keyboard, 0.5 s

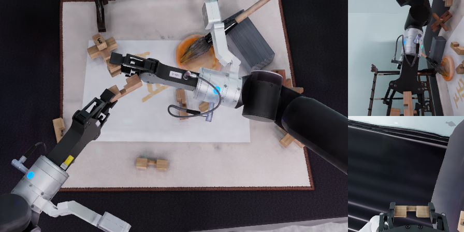R -108 671 312, -97 -16 19, -12 97 21, 60. L -129 681 249, 58 1 82, 0 100 -1, 17. Camera 860, -2 95 31, 100 2 0

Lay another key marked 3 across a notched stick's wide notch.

R> d2 s2 x41 L> r1 w1 x17
